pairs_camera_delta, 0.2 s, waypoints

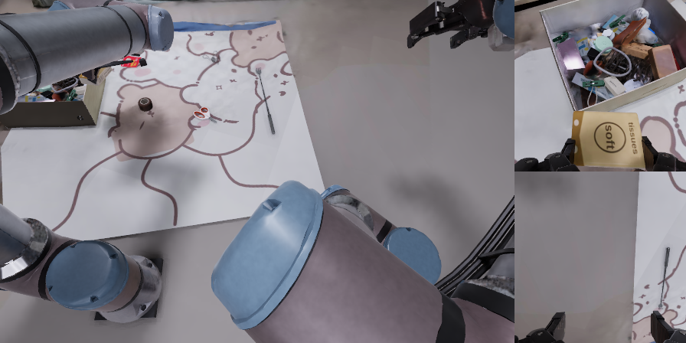R 350 -261 542, -8 4 100, -100 1 -8, 88. L -459 -290 778, -50 36 79, 23 -83 52, 69. Camera 741, 4 -51 -86

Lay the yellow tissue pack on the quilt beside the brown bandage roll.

L: position x=+82 y=+49 z=+54 rotation rx=+2.3 ry=+3.0 rz=+14.2 grip=-40
